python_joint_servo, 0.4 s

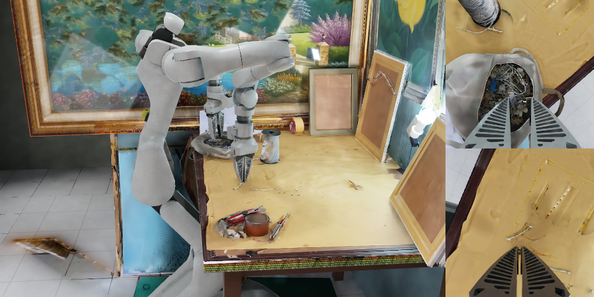R joints 31 -1 -116 -118 90 -62 -1, 112 53 45, -1 0 -100, 91 41 -1, 5. L joints 160 63 -75 -148 -17 74 -56, 51 443 102, 4 3 -100, -72 -69 -5, 39. Base. Camera -171 -1703 823, 11 93 -34, 99 -12 0
right.servo_j([0.540, -0.012, -2.030, -2.057, 1.567, -1.079, -0.024])
right.gripper.move(0.005)
left.servo_j([2.795, 1.105, -1.301, -2.581, -0.296, 1.286, -0.976])
left.gripper.move(0.039)
base.move(0.000, 0.000, 0.000)

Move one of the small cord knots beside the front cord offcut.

right.servo_j([0.546, 0.083, -2.015, -2.082, 1.617, -1.076, -0.081])
